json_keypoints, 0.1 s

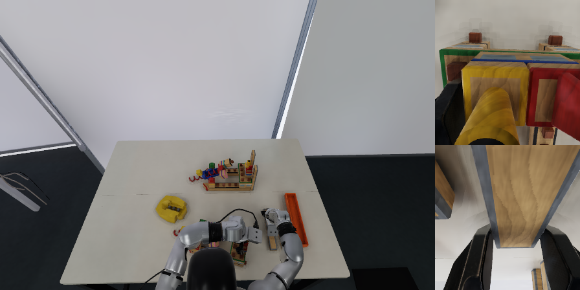R 383 -272 14, 49 -1 -87, 2 100 0, 31. L 222 -121 97, -6 -21 -98, -97 24 1, 71. Camera -64 -9 1015, 67 -3 -74, -4 -100 0
{"right": {"points": [323.9, -270.8, 118.8, 382.0, -297.6, 14.1, 383.2, -246.5, 14.2]}, "left": {"points": [229.0, -96.5, 213.7, 177.8, -110.3, 96.9, 266.0, -132.6, 96.2]}}

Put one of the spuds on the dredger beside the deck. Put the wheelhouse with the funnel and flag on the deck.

{"right": {"points": [323.6, -271.6, 128.2, 382.0, -291.0, 23.4, 382.8, -252.7, 23.7]}, "left": {"points": [228.6, -96.1, 224.5, 175.9, -109.5, 108.1, 264.5, -133.5, 106.9]}}
